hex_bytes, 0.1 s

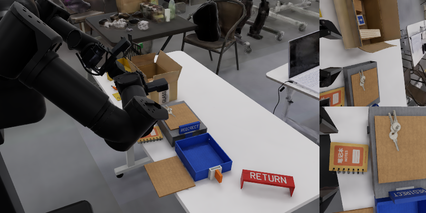R -64 699 906, 20 98 5, 30 -1 -95, 100. L -109 614 1083, 68 71 18, 25 0 -97, 59. Camera 761, 0 56 83, 100 0 0

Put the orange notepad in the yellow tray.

79B88979080489B73621F800800800800800800700
